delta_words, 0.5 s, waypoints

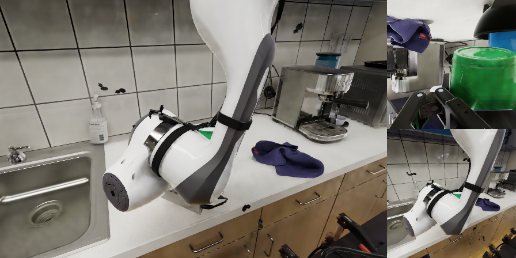R 40 322 527, 49 28 82, -86 3 50, 68. Camera 451, 0 43 90, 100 1 0

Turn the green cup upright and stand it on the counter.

R right 13 down 24 near 5 cw 6 tipleft 2 close 1
